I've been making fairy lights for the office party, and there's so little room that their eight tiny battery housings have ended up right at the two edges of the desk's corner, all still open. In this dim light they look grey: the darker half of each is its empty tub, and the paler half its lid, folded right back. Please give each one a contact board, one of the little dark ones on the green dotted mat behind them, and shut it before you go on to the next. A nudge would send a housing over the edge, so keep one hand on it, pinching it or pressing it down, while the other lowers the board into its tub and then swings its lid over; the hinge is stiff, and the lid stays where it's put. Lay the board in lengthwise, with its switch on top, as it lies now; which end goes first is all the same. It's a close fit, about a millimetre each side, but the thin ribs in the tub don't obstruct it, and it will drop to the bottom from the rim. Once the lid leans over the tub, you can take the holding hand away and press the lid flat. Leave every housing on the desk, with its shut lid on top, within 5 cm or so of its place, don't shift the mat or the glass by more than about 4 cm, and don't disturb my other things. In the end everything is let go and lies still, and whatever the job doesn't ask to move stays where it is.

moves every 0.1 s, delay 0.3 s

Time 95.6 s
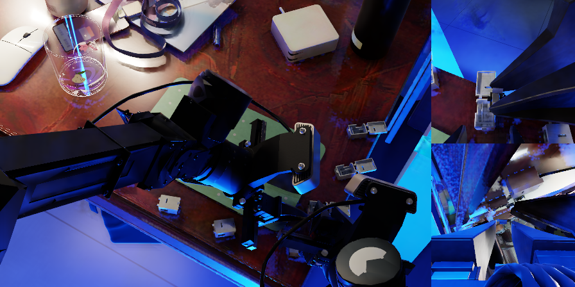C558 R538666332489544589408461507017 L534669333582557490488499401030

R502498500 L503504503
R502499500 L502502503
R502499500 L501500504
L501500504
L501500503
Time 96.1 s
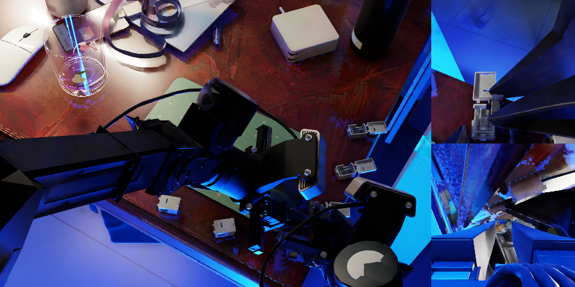C558 R538667332489543590408461508017 L535672333582557490488499401030

L500500503
L500500502
hold
hold
hold
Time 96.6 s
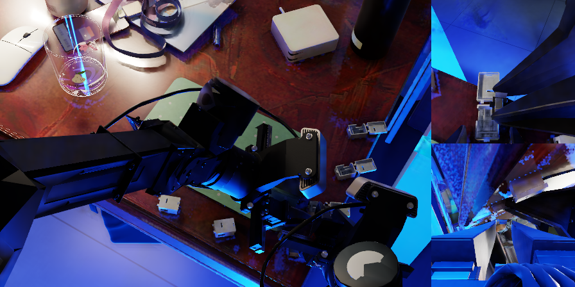C558 R539666332490543590409461509017 L536672333582557491489500401030

hold
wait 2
R499500504 L500499500500500499478
R497500509500499500500 L500499500500500499478
R497501508 L500499500500500499489
R496502505 L500499500500500500494
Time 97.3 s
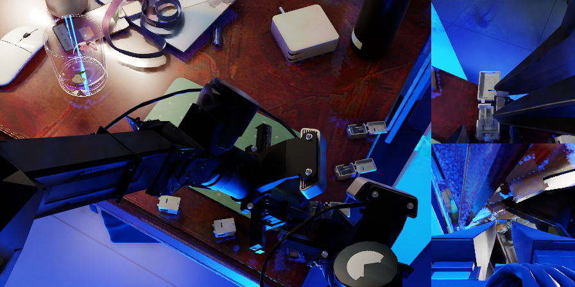C558 R539666332490543590408461509017 L536672334581557492490500401024

R497502503 L500499500500500500494
R497502502 L500499500500500500494
R498501502
R498500501
R498500501
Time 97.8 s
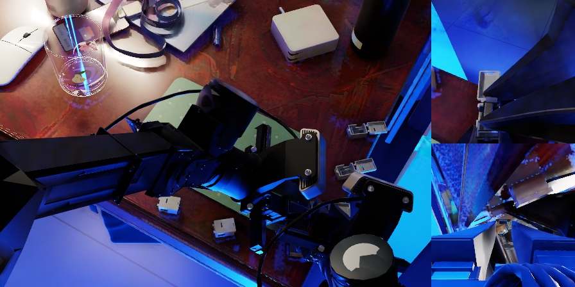C558 R538668334491543590408461509017 L536672334582557492490500401015

R498500501
R498500501
R498499501
hold
hold
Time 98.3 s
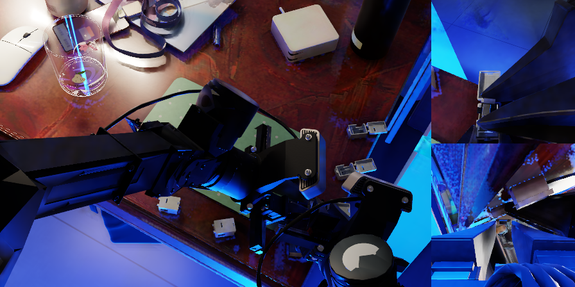C558 R538668334490543590409461509017 L536672334582557492490500401015

hold
R500499500500500500514
R500498500500500500506
R504496500
R509496499
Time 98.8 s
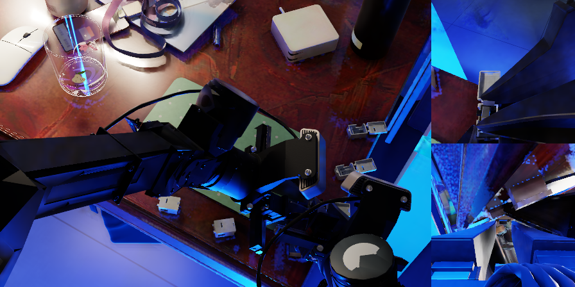C558 R538668334489543590408461508019 L536672334582557492490500401015

R521500497493493502485
R531504495486487505485
R525508493485486504486
R513512491487487503494
R504509493492492501500
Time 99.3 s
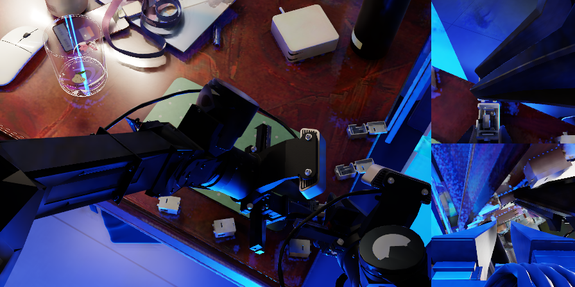C558 R544665335485546588410457507011 L536672334582557492490500401015

R500503496497496500500
R498501498
hold
hold
hold
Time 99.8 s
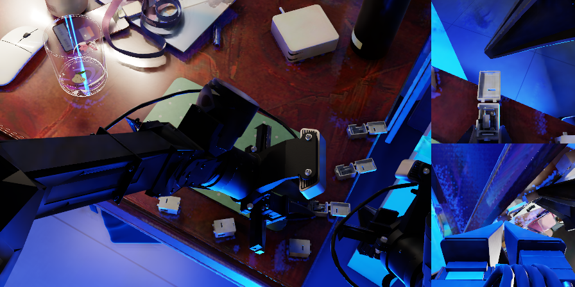C558 R550668333473556578411455502000 L536672334582557492490500401015

R499506500
R499512500 L500501500
R499511500
R498506500
R491501501
R484500502
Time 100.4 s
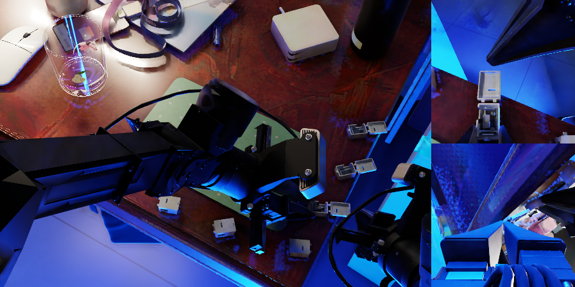C558 R550671332473557578411455502000 L536672334582557492490500401015

R489496502
R494492502
R495489501 L502500499
R494486501501500502500 L501500498
R492486501501501501500 L501500498
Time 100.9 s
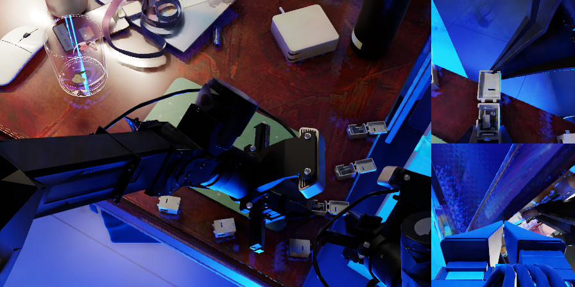C558 R547673333475557578410457503000 L535672334581557492491500400015

R491487502501502500500 L501500498
R489491502501503499500 L501499498
R490494502500505498500
R490499502500505498500 L498500502
R491503502500505498500 L498500502
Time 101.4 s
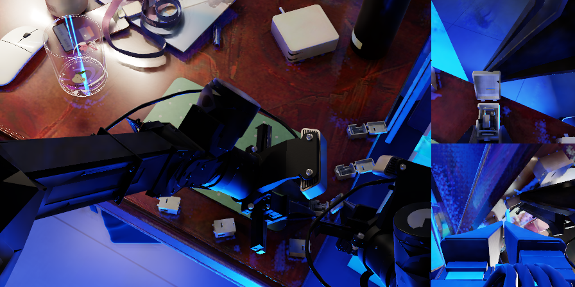C558 R543667333475556579410456502000 L536672333582557492490500401015

R494505501500503499500
R496503502
R498502502
R499502502
R500502501500501498500 L500499500500500500514
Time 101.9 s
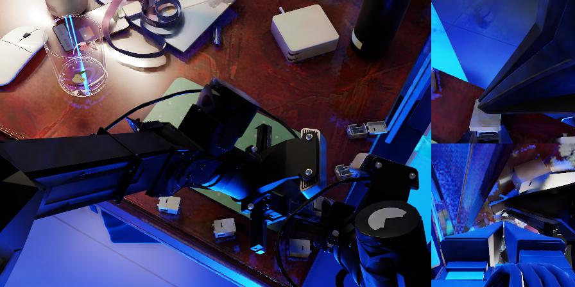C558 R539667334480557580409459506000 L536672334582557492490500400015

R500503501498501496500 L501499500500500500511
R501508498496501493500 L499495500500500500507
R502513494495500490500 L496491501
R502511494496500492500 L493486501
R503507495497501496500 L492484501
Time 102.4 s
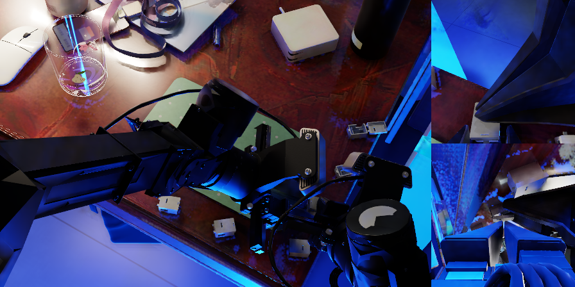C558 R537668335481558579408461506000 L535672334582557492490500400025

R501495499500501499500 L495489501
R500484504503501501500 L498496500
R506482503503501501500
R512486500501501500500
R510496497
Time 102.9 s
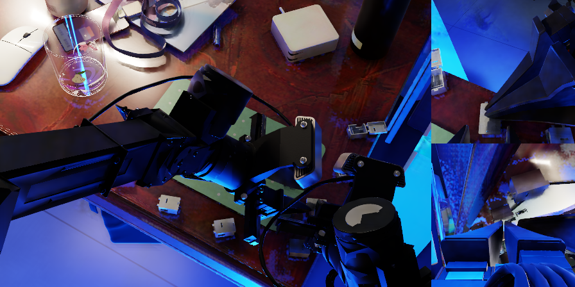C558 R537668334484560579406467507000 L533667334582557492490500400025

R504501497
R501502498
hold
hold
L498494500
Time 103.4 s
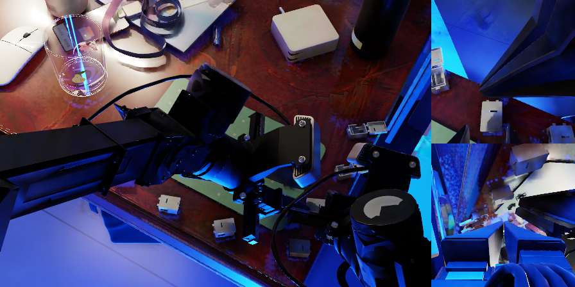C558 R539663335484558580406466506000 L533667334582557492490500400025

L497487501500499500500
L488484504500494500500
L480485507500490500500
R492500508499492493514 L468492511501484501500
R484500515499484486511 L459498515501480501500
R477500519499478481521 L464499515501481501500
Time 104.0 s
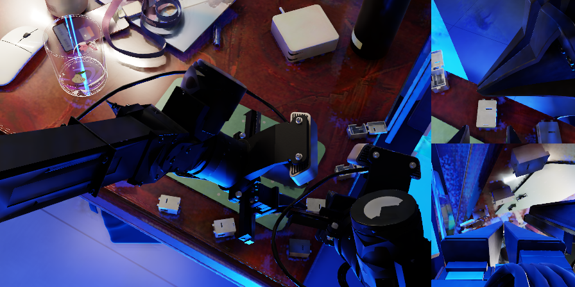C558 R540663334484558580406466507000 L531663333582557493492499400025

R477500518498477479514 L471498513501484501500
R482506514498481482507 L480498510501488501500
R486512510498485486500 L486498508501492500500
R492515505499490491500 L493499507501495500500
R494512504500493495500 L497499505501497500500
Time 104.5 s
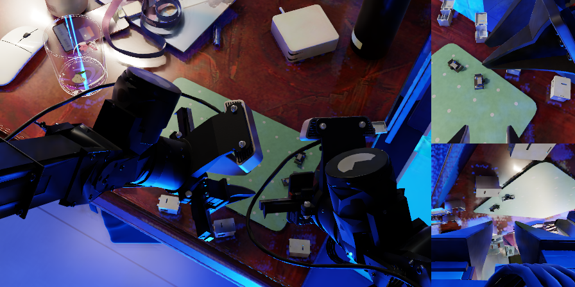C558 R532663342479564574402488482025 L514662337579559514517499402025

R496508504501496498500 L499499505
R497505503 L499499504
R498501503 L499499504
R498501501 L499499504
L499500503
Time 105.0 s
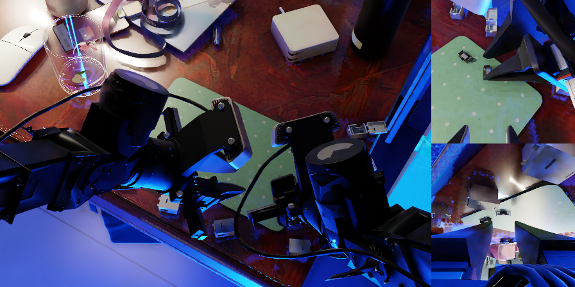C558 R529669344477569569405500469025 L512661338579559517521499402025

L500500502
hold
hold
hold
hold
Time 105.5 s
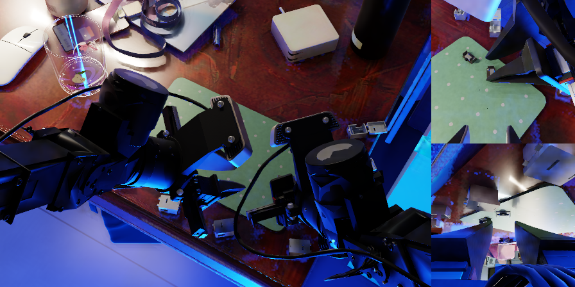C558 R529669344477568570405500469025 L512661339579559518523500403025

R501505500
R502510501
R501507501499500499487
R500501501500500500487
R500500500500500500494
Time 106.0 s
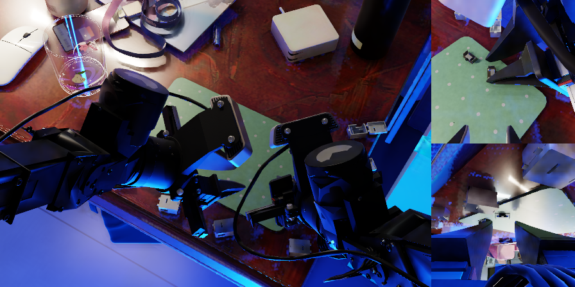C558 R528670344477568569405499469025 L512661339579559519523500403025

hold
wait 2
R502494500500501501506 L509501502
R504488500 L518501504
R513482501502502507500 L530504505
R521479503504503513500 L536505506
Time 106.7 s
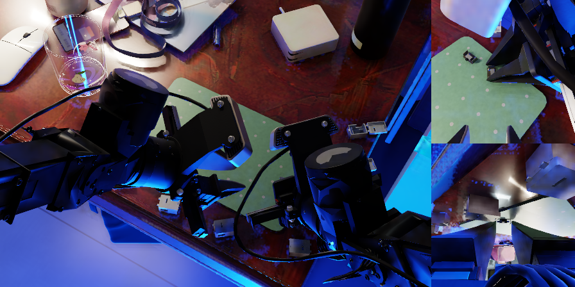C558 R529671345477568569405499469017 L512661339579559519523500403025

R532483504506505521500 L538505507
R537486505508506527500 L537505508
R532490504507505525500 L533506507499499500505
R524491504507504521500 L529507506499499501505
R516492503506502516500 L524510505
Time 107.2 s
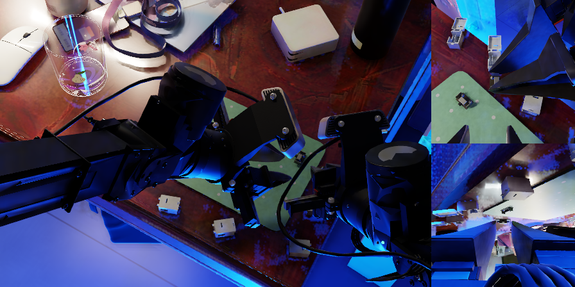C558 R540665345470560574405483475017 L528662343579558519523501403025

R512495502505502512500 L521512504
R503501500504501508500 L516513502
R496506500502500505500 L512512501
R495506500501500503500 L509510501
R497504500 L508509501
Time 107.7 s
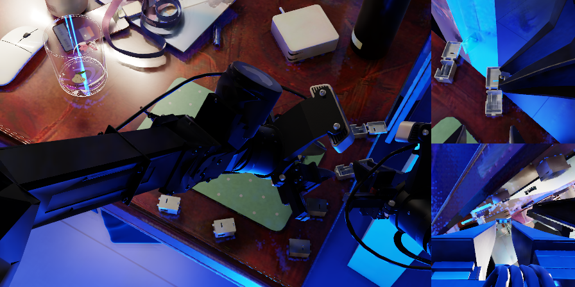C558 R551664346461544581411459480017 L541665346579558520523501403030

L507509500
L506509500
L505509500
L504508500
L503504500
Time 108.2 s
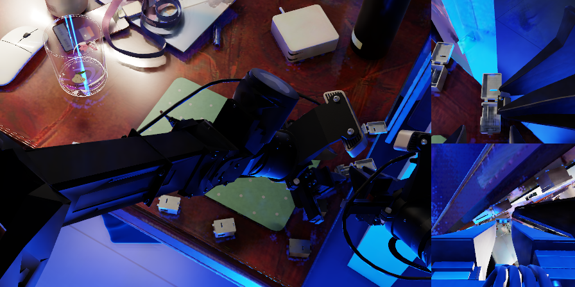C558 R550667346460542582412457480017 L545669347578559519524501403030

L502502500
hold
hold
L501501499
hold
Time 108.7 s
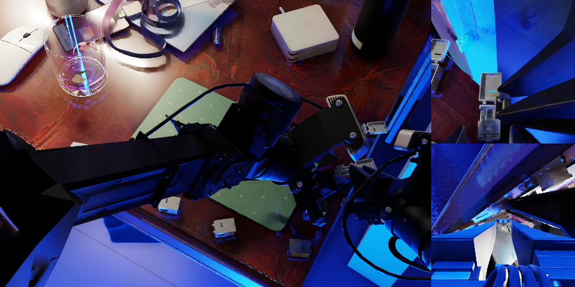C558 R550667346460541582412456479017 L546671347578559519524501403030

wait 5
R497499504 L500500500500500500478
R494499508501499500500 L500500500500500500478
R495500507 L500500500500500500489
R498501505 L500500500500500500494
R500502503 L500500500500500500494
R501503502 L500500500500500500494
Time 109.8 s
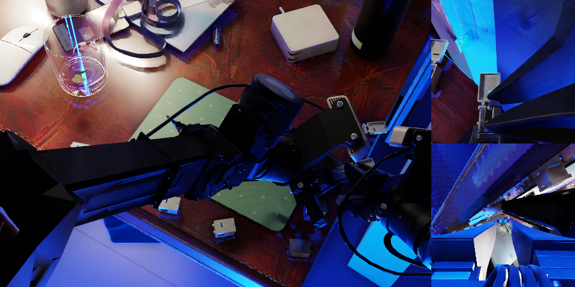C558 R548667347459541581413456478017 L546672347578559519524501403015

R501502501
hold
hold
hold
R500499501500500500514
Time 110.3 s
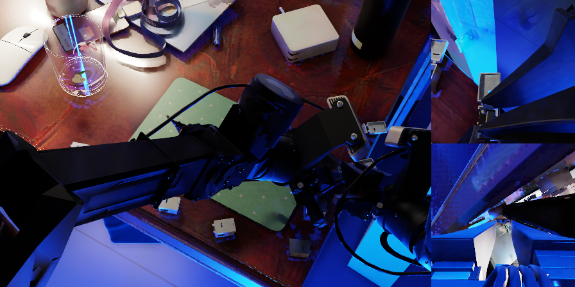C558 R548668348459541582413456478017 L546672347578559519524501403015

R500498501500500500506
R504496501
R508495502
R520497505492493499485
R529502506485486496485
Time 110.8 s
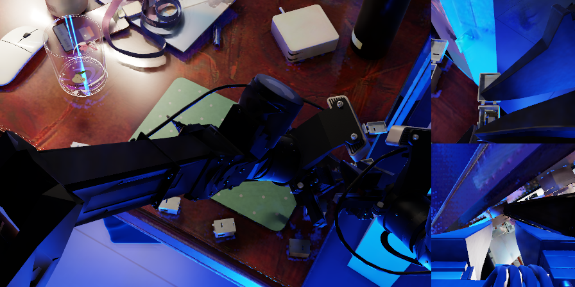C558 R548668348460541582413457478024 L546672347578559519524501403015

R525507501484485496486
R514512494486487498494
R504509493491492499500
R500504495496496500500
R498501497
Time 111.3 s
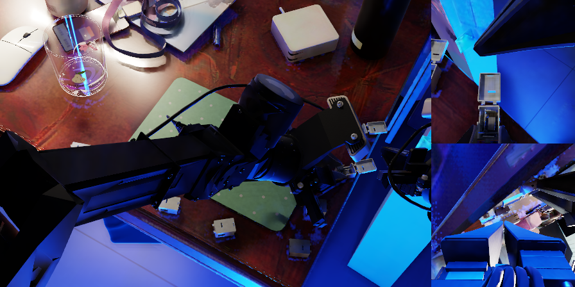C558 R560667352452552571414456475000 L546672347578559519524501403015

R498499498
R498499499
R498499499
hold
hold
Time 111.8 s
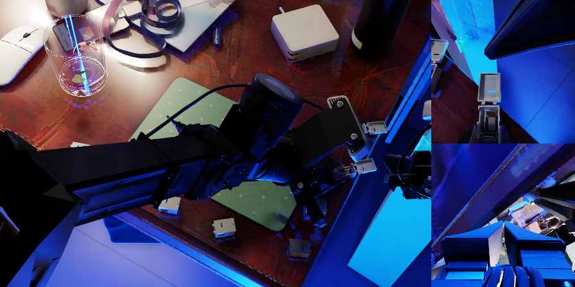C558 R560669351450556566415455474000 L546672347578559519524501403015

hold
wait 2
R500506500500499500500 L500501500
R499511500500498500500
R499511500
R498507500
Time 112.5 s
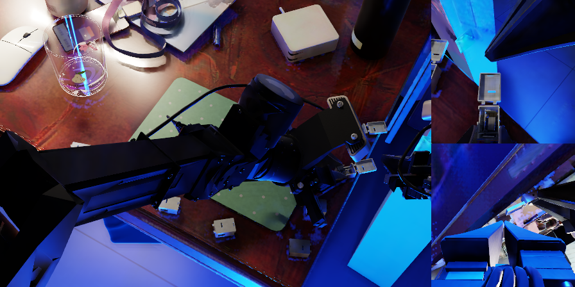C558 R560669351449556565415454473000 L546672347578559519524501403015

R491503498
R485501496
R489498498
R493493499
R493489499501500501500
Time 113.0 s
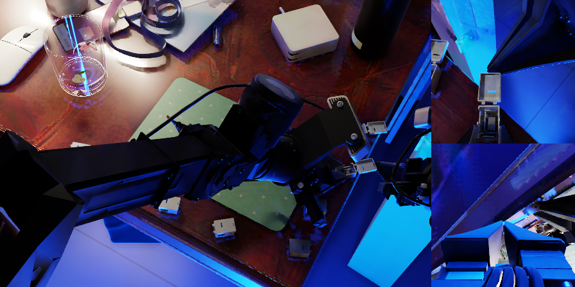C558 R558672350448557564416454471000 L546672347578559519524501403015

R493487499 L501501499
R491487498501500500500
R490488497501501500500 L501501498
R488491498501503499500 L501500498
R489495498501506498500 L499500499
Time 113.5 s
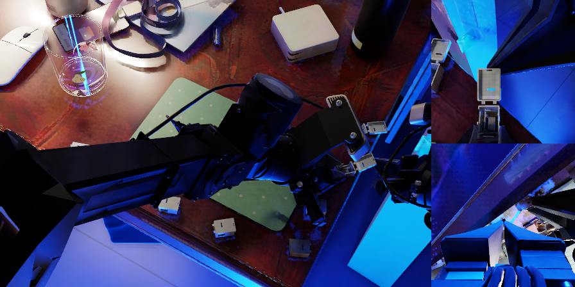C558 R557669350450557566414456473000 L546672347578559520524501403015

R489499498501505498500
R490501499501505498500
R494503500501504499500
R496504500
R499503501
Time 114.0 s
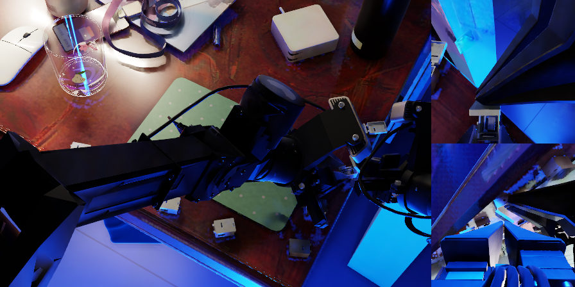C558 R550666349453557568413458474000 L547672347578559519523501403015

R500503501
R500504501500501497500 L499499501500500500514
R500505500499501495500 L499500501500500500511
R500508497498501493500 L498495501500500500507
R501512494497501491500 L496490501
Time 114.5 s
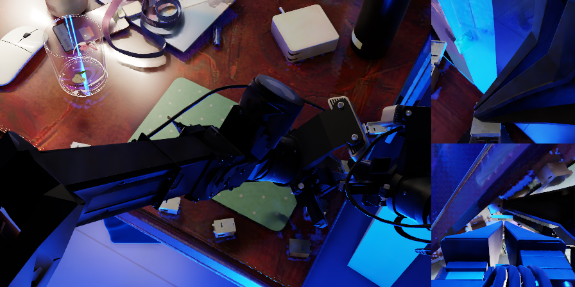C558 R548667348455556569412459476000 L547672347579559519523501403017

R502509495498501493500 L494484500
R503507496498502496500 L494479499
R501495500501501499500 L497485499
R499483504504500500500 L500492499
R505482505503501500500 L501497499
